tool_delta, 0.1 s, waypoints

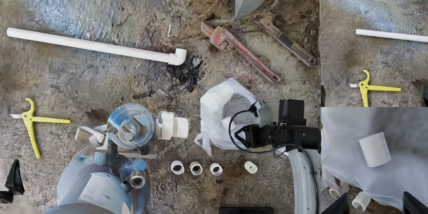R 306 955 -179, -44 89 -11, 89 45 8, 55. L -386 754 -217, 2 55 84, 100 -2 -1, 98. Camera 1060, 4 99 -10, 100 -4 0

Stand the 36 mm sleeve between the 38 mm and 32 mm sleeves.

R531508490515498471499 L500500500500500500500
